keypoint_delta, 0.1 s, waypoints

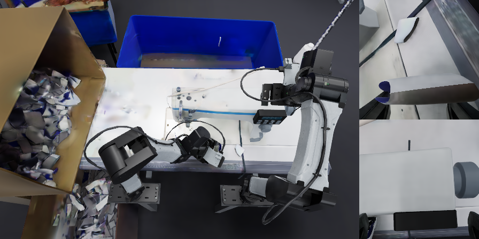R 327 568 390, 3 86 50, 100 -1 -5, 98. L 153 847 306, 73 65 21, -33 60 -72, 57. Camera 889, 0 88 47, 100 0 0

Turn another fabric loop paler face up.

R500500500 L501491512565425476518458497
